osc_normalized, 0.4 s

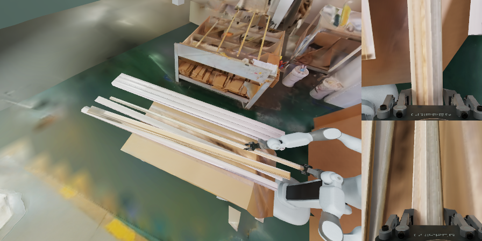R 752 -70 63, 47 4 -88, 8 -100 0, 42. L 233 -112 88, 1 -45 -89, 5 -89 45, 48. Camera 1179 606 1304, 23 -45 -86, -88 -47 1

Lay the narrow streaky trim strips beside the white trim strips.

[0.002, 0.004, -0.075, 0.000, 0.000, 0.000, 1.00, 0.005, -0.013, -0.037, -0.004, 0.023, 0.001, 0.94]
